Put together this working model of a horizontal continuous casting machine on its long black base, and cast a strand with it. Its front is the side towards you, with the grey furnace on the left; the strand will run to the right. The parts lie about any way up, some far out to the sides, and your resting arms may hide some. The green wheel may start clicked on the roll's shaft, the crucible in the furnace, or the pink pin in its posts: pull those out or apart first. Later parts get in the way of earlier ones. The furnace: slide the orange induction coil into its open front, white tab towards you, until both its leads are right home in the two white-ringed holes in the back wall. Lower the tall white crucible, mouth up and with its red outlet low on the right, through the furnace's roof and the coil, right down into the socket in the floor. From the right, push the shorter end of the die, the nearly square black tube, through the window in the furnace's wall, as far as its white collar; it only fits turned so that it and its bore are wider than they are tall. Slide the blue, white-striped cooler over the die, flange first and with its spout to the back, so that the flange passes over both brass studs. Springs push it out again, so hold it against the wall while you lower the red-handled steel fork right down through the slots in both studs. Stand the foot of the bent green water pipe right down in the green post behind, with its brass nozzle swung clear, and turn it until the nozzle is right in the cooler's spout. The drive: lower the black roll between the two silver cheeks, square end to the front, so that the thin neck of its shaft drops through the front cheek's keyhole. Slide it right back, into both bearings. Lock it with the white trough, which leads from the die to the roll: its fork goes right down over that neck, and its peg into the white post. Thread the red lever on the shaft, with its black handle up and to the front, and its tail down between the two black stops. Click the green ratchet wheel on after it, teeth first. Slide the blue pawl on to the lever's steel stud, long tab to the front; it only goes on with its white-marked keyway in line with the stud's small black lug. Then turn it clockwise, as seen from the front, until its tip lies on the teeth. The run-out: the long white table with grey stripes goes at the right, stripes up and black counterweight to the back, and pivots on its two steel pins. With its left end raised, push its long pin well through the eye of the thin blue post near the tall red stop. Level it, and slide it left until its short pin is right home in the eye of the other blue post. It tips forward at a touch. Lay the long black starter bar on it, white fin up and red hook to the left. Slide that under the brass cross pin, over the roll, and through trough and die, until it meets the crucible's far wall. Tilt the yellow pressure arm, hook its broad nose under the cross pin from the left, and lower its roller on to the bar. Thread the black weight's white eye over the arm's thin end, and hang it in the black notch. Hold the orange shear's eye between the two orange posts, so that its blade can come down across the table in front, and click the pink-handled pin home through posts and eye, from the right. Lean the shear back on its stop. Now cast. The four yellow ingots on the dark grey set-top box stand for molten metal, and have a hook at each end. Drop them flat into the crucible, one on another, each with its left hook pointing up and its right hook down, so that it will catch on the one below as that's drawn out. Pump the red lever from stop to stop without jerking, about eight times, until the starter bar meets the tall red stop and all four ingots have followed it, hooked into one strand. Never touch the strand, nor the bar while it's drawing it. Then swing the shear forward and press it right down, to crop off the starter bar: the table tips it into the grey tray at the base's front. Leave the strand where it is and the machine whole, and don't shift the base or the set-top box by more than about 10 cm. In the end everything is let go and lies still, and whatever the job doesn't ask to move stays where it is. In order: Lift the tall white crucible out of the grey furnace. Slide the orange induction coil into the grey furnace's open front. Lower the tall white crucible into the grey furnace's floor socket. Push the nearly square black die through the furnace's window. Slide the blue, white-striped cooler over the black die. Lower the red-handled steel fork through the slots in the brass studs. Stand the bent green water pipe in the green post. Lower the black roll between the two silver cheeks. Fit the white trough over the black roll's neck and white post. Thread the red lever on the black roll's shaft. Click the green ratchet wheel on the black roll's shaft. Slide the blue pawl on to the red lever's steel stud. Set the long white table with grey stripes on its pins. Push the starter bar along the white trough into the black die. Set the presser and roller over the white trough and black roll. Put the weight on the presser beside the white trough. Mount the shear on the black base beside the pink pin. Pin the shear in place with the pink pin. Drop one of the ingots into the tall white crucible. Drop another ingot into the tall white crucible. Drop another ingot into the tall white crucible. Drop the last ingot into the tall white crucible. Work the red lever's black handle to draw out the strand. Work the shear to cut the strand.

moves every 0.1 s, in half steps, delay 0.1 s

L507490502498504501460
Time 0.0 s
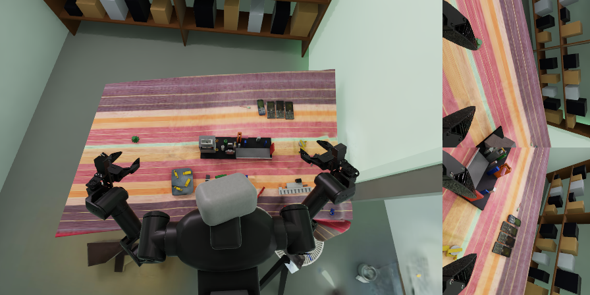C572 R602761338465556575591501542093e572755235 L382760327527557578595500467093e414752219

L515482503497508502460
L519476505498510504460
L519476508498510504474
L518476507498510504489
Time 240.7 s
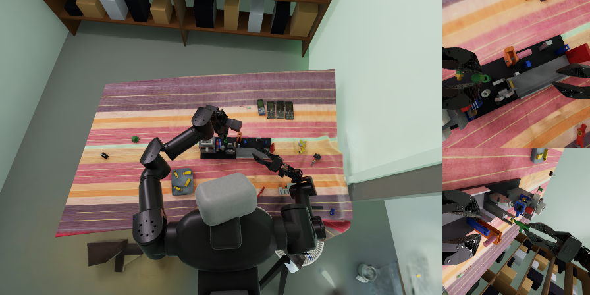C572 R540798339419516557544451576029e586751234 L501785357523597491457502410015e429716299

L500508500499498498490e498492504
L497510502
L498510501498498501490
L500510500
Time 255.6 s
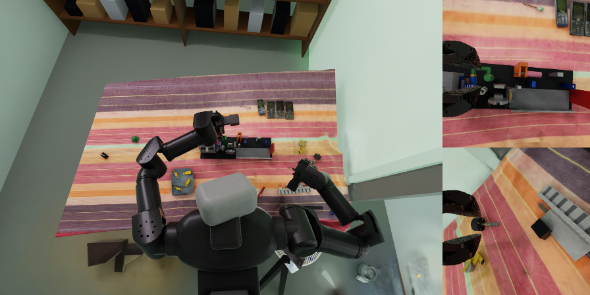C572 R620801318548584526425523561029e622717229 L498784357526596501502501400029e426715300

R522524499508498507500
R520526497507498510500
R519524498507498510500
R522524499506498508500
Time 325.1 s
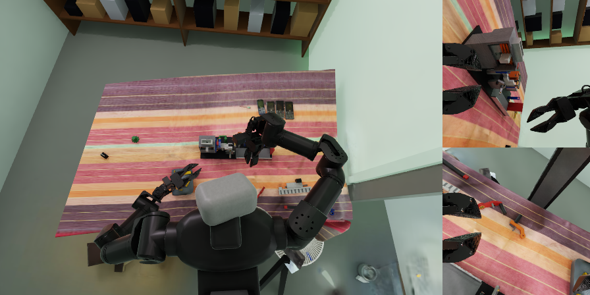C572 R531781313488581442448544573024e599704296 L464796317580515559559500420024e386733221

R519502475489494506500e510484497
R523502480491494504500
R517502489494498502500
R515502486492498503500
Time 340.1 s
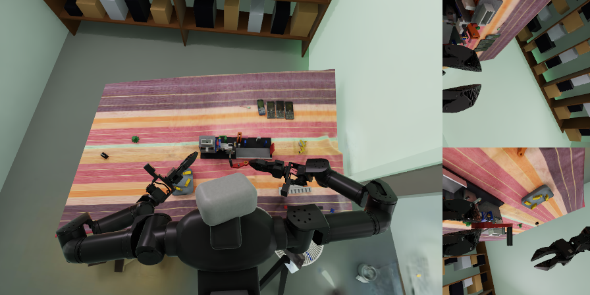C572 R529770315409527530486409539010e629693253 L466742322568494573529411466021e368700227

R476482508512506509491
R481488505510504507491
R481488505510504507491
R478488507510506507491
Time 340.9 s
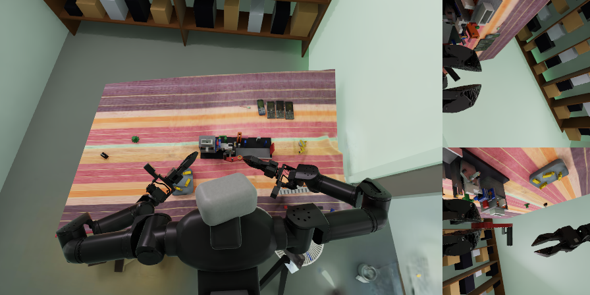C572 R521764320410511543499403523010e628696255 L466742322568494573529411466021e368701227

R476486505510506507491
R472484506513506510491
R472486506513506510491
R480492503508506507491e494524499
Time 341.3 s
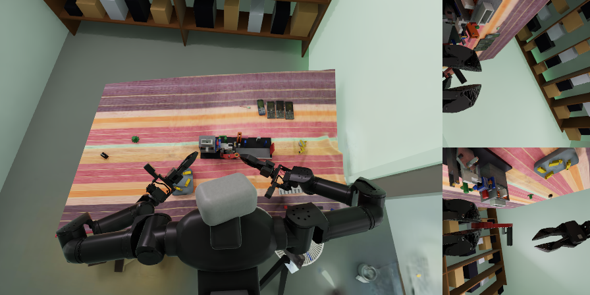C572 R516761323412503548505401514010e626700257 L466742322568494573529411466021e368701227

R478490501509506506491e493526498
R478488507513506508491
R472482506513506510491
R474486509512508509491
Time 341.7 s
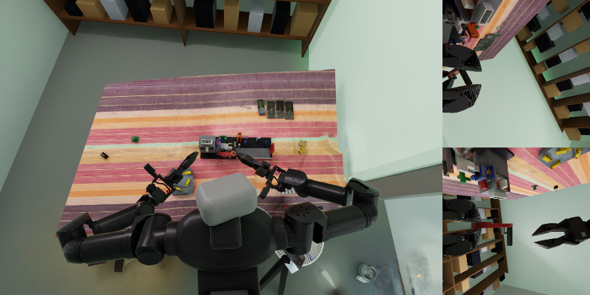C572 R512759324415495552510401506010e625705258 L466742322568494573529411466021e368701227

R480488503510504507491
R478488501510504507491
R479488509512508509491
R472488506512506509491
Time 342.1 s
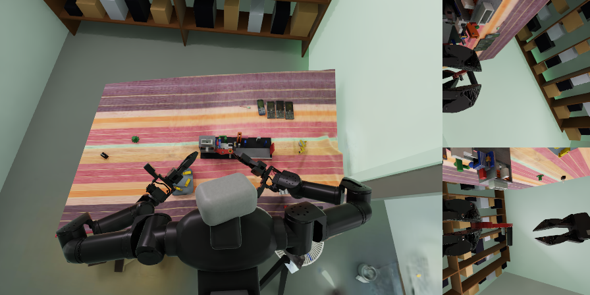C572 R508756326418486555515401497010e622710260 L466742322568494573529411466021e368701227

R472488506512506509491
R482490506510506507491
R481490505510506507491
R482490506512506506491
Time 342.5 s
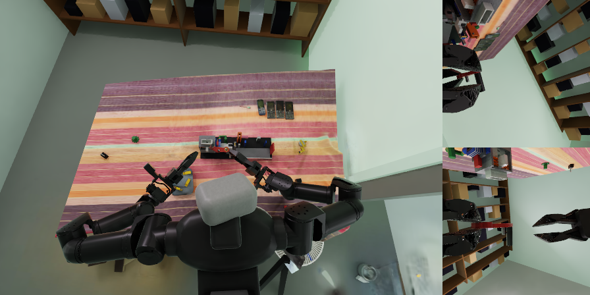C572 R503754328422477558520403488010e618716262 L466742322568494573529411466021e368701227

R479488506510504507491
R483490508509504506491
R485490507509506506491
R485492504508504507491
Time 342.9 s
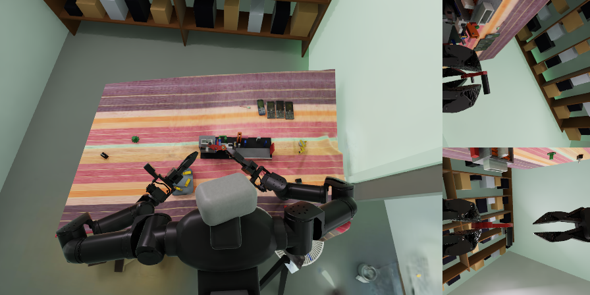C572 R500752329425470559523405481010e614721264 L466742322568494573529411466021e368701227

R488494501506502505491
R491494504507504502491
R491492504505504504491
R490492503505502504491
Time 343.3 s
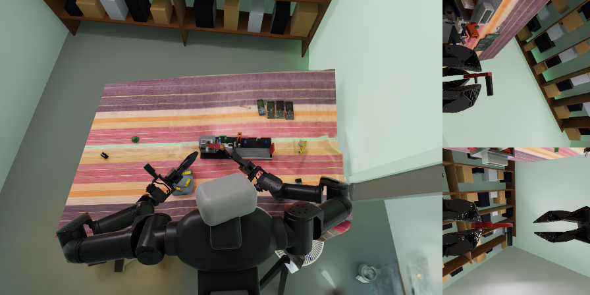C572 R498750330427465559525406476010e611725265 L466742322568494573529411466021e368701227

R492494503505502504491
R492494503505502504491e488518494
R492494503505504504491e488518494
R492496503504504502491
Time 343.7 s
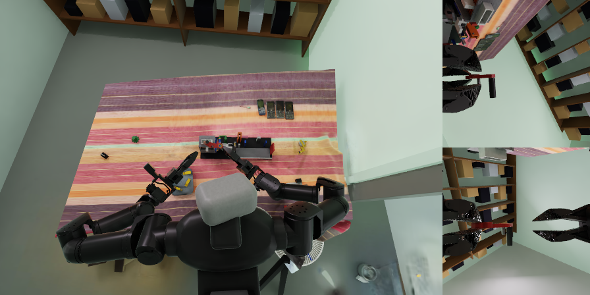C572 R496749331429462559527408473010e609728265 L466742322568494573529411466021e368701227

R491496502505502504491
R493496500505502504491
R494496502
R492494503505502504491
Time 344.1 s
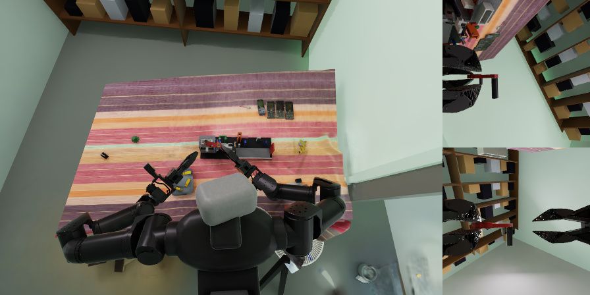C572 R494749331431459559528409470010e607730265 L466742322568494573529411466021e368701227

R492494503505504504491
R492494503505502504491
R494494502
R498496501
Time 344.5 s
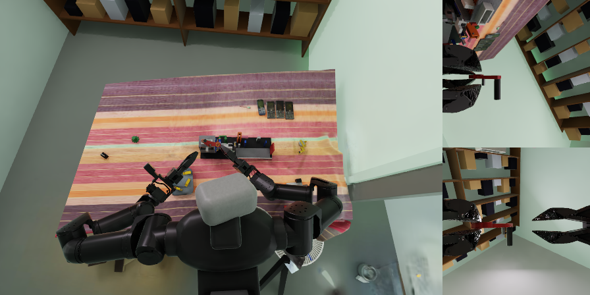C572 R493748332432456559529410467010e605732265 L466742322568494573529411466021e368701227

R500496500
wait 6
L507500510
L515498519
L515498523
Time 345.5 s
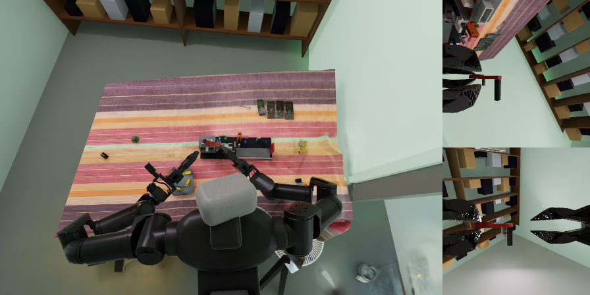C572 R493748332433456559529411466010e604732266 L468742323568494573529411466021e369703226

L514498522
L513500518
L512500516
L508502511
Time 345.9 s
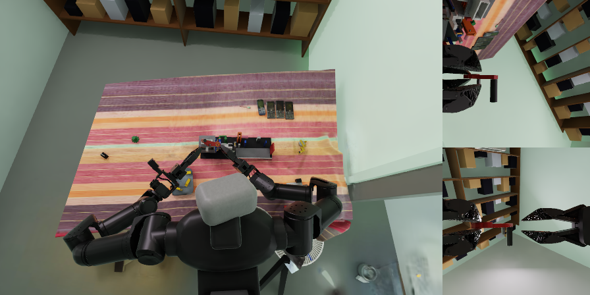C572 R493747332433456559529411466010e604732266 L471741327568494573529411465021e371710224

L507502512
L508504511
L508502511
L507502510
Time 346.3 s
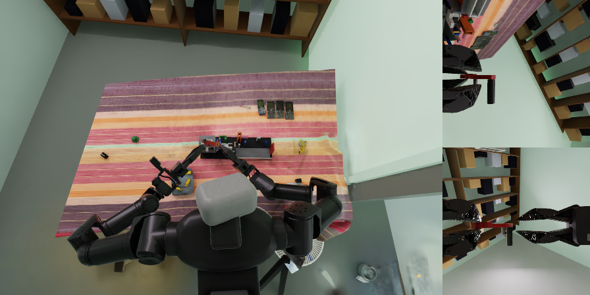C572 R493747332433455559529411466010e604732266 L473741330568494573529411465021e373714224

L507504510
L508504507
L508504507497500500500
L505504506
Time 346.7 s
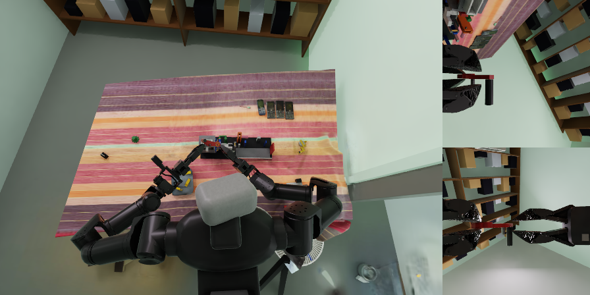C572 R493747332433455559529411466010e604732266 L474741331568494573529411465021e374717224

L505504506
L505504506
L506504508
L506504508
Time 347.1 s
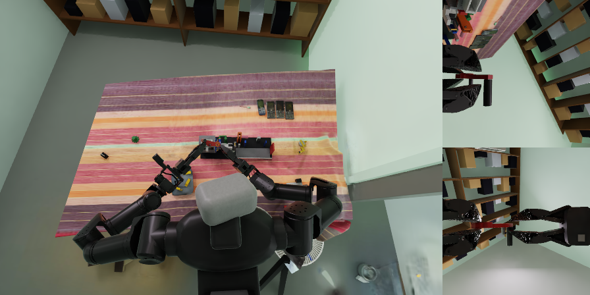C572 R493747332433455559529411466010e604732266 L476740333568494573529410466021e375718225

L505504506
L506504505
L508504507
L505504506
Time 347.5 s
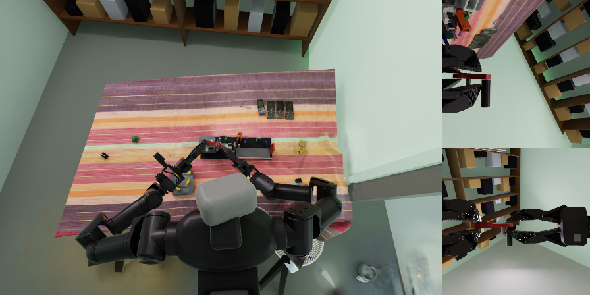C572 R493747332433455559529411466010e604732266 L477740334568494573529410466021e376720225

L502504503498500501479
L500506500498500501479
L499504498500500500486
L500502497500500500492
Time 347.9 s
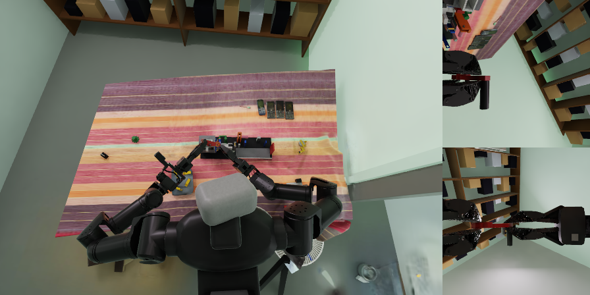C572 R493747332433455559529411466010e604732266 L477740335568495573529410466008e377721226

L500504497500500500492
L502504499500500500492
hold
hold
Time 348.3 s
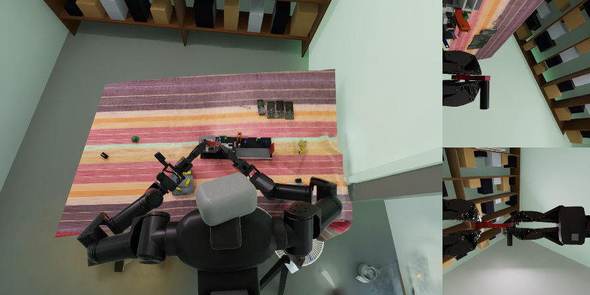C572 R493747332433455559529411466010e604732266 L477740335568494573529411466008e377722226

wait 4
R500500500500502500514
R500500500500502500511
R499500498500500500509
hold
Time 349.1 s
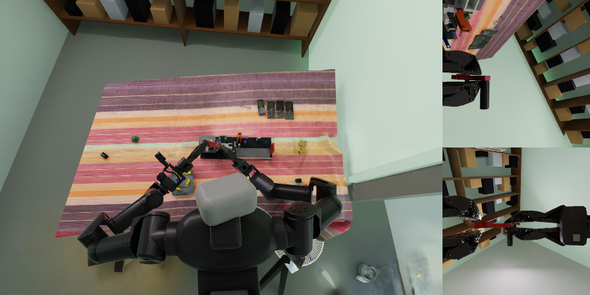C572 R493747332433455559529411466018e604733266 L478741335568495573529410466008e377722226

hold
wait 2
R508506494
R516512485
R521516481
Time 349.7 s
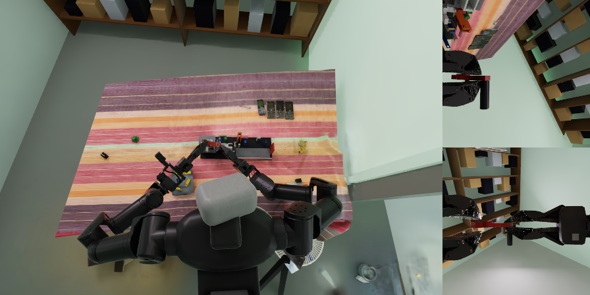C572 R494748332433455559529411465020e605732265 L478741335568495573529411466008e377722226

R518516481
R515512486
R515512486
R515512486
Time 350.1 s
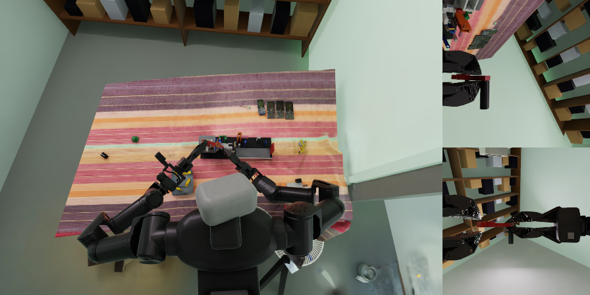C572 R497750328433455559529411466020e606732263 L478741335568494573529411466008e377722226

R515512486
R513510488
R512510489
R510510490
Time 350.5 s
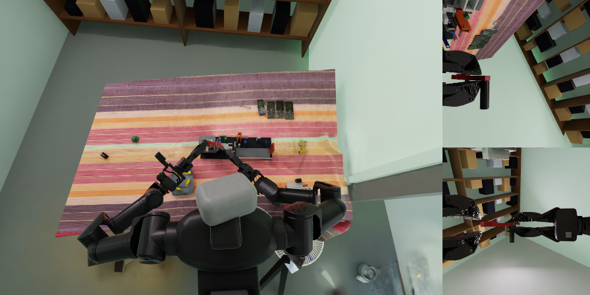C572 R499751326433455559529411466020e608731262 L478741335568494573529411466008e377722226

R510510493
R510508493
R510506493
R508506491
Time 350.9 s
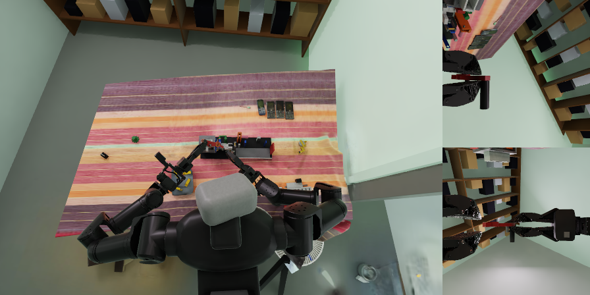C572 R501753325433455559529411466020e608731261 L478741335568494573529411466008e377722226

R507506492
R507506492
R508506494
R507508492
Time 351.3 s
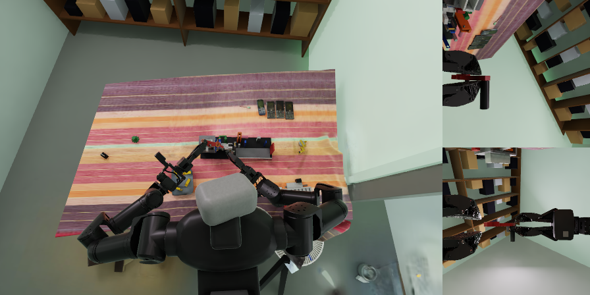C572 R502753324433455559529411466020e609730260 L478741335568494573529411466009e377722226

R507508492
R508506491
R510506493
R508506494
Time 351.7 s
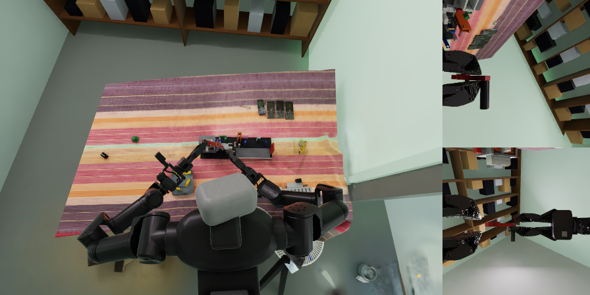C572 R503754323433455559529411466020e609730260 L478741335568494573529411466009e377722226

R505506496
R503504498
R503502498
hold
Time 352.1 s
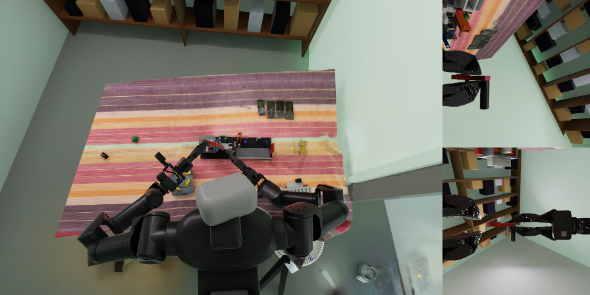C572 R504755322433455559529411466020e610730259 L478741335568494573529411466009e377722226

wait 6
R508510497492502499500 L504500499502506506492
R514520495485502497500 L510500497506510511492
R517524492482502496500 L512496499508512511492
R518522494482500496500 L514498495510512513492
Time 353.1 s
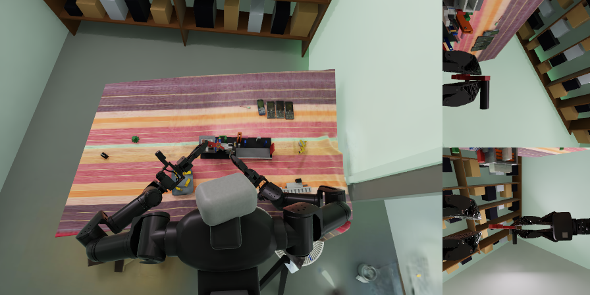C572 R506758321433460563528408472020e611728258 L479741334571496570532413463009e376720227

R511514494489500498500 L508500497504508509492
R512514496489502498500 L510500497503508508492
R514520495483502498500 L513500498506510511492
R518524494482502496500 L513500498510512513492
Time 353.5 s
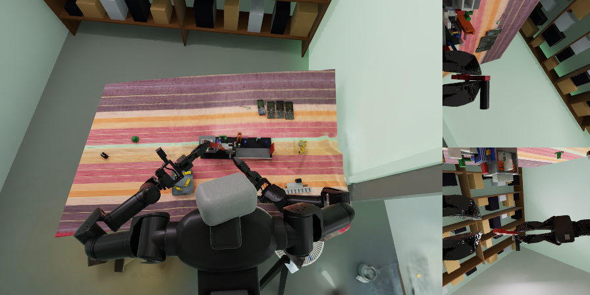C572 R509761320433468567526405481020e614726256 L481741334576498565535416457009e375719230

R518522494482500496500 L512500496508512514492
R511514494489500498500 L508500497504508509492
R512514496489502498500 L509498498506508508492
R514520495483502498500 L514500495507512510492
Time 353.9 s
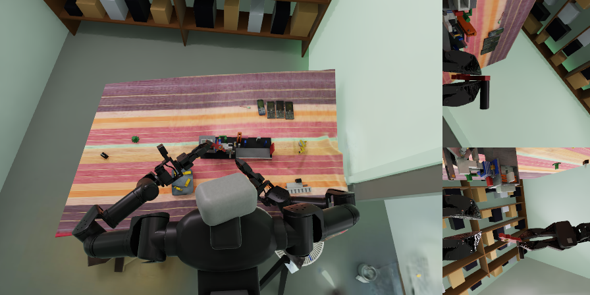C572 R512765319433477570524403491020e617722254 L483741333580501560538421451009e374717233

R517524492482500496500 L515500496508512514492
R518522494482500496500 L513500498508512514492
R512514496488502497500 L509498498506508508492
R511512494489502498500 L509500498506508508492
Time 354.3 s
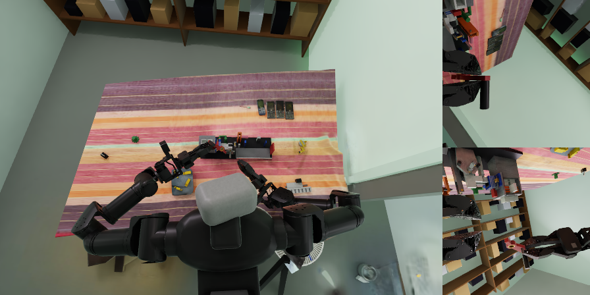C572 R516769318433487573522403503020e620719253 L485741332584505553540427445009e374717235

R515520493485500497500 L511502494506510511492
R518524494482500496500 L512500496507512512492
R518522494482502496500 L515500496508512514492
R510512497489502498500 L509498498506508508492
